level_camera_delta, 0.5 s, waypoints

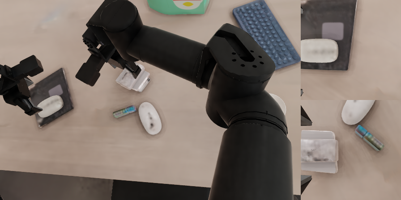R -208 613 290, 0 100 -7, -85 4 52, 81. L -532 610 210, -1 100 0, 47 0 -88, 107. Camera 717, -20 94 28, 98 20 0

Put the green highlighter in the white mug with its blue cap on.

R502485500501500499526 L500500500500501500500
